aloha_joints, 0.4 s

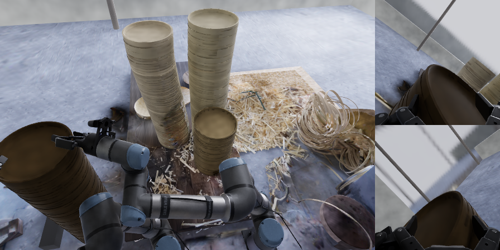R joints -4 -118 -46 -19 66 41, 301 558 738, 47 88 -4, 66 -38 -65, 88. L joints 19 -115 -46 -3 -32 -55, 214 731 739, 97 -20 -15, -6 -77 64, 88. Camera -244 202 1320, 67 -11 -74, -16 -99 0
[0.337, -2.003, -0.797, -0.048, -0.557, -0.959, 1.00, -0.071, -2.064, -0.797, -0.329, 1.151, 0.722, 1.00]

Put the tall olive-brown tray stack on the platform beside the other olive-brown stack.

[0.345, -1.997, -0.778, -0.079, -0.564, -0.955, 1.00, -0.068, -2.074, -0.755, -0.363, 1.169, 0.721, 1.00]
